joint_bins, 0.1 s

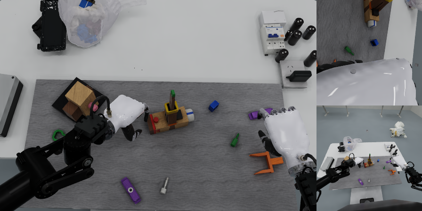R joints 56 -67 -13 116 -115 -31 -44, 404 -249 197, 40 49 -77, 83 17 54, 30, tips -56 113 185, -63 167 204, -63 120 151, -83 124 141, -103 129 132. L joints -40 18 -32 -84 107 -19 21, 421 52 118, -17 -51 -84, 92 -39 5, 25, tips 37 114 188, 39 177 198, 43 127 147, 64 131 139, 85 135 132. Camera 150 3 977, 36 1 -93, 2 -100 0

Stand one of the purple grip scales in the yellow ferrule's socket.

128 128 128 128 128 128 128 95 128 128 128 128 128 128 128 128 128 128 128 128 128 128 128 130 134 133 120 133 128 122 92 128 128 128 128 128 128 128 128 128 128 128 128 128 128 128
